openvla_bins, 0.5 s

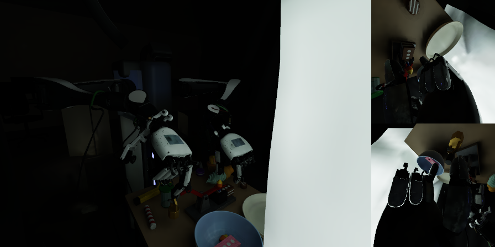R -37 162 446, 44 75 49, -53 -23 82, 35, tips 49 100 62, 51 41 68, 27 74 -2, 39 71 -18, 48 69 -36. L 154 191 603, -34 94 -4, 61 19 -77, 44, tips 32 -114 65, 36 -37 73, 25 -74 9, 40 -72 -4, 57 -69 -15. Camera 411, 0 -97 -25

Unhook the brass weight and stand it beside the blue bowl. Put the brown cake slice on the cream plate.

133 139 135 137 117 120 107 128 128 128 128 128 128 128 128 128 128 128 128 128 128 128 129 143 132 119 129 118 127 128 128 128 128 128 128 128 128 128 128 128 128 128 128 128
